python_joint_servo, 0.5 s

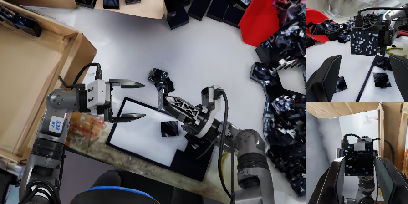R joints -32 -26 19 42 93 59 54, 272 -38 127, 40 89 21, -5 25 -97, 35. L joints -25 25 -6 14 -19 0 -72, 267 21 131, 13 -99 -7, -99 -13 3, 60. Camera 129 -21 888, 18 2 -98, 10 -99 0
right.servo_j([-0.551, -0.447, 0.329, 0.733, 1.626, 1.032, 0.940])
right.gripper.move(0.035)
left.servo_j([-0.433, 0.432, -0.099, 0.238, -0.332, -0.003, -1.260])
left.gripper.move(0.060)

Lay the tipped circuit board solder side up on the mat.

right.servo_j([-0.544, -0.439, 0.333, 0.725, 1.629, 1.041, 0.943])
right.gripper.move(0.028)
left.servo_j([-0.439, 0.426, -0.106, 0.230, -0.335, -0.001, -1.261])
left.gripper.move(0.059)
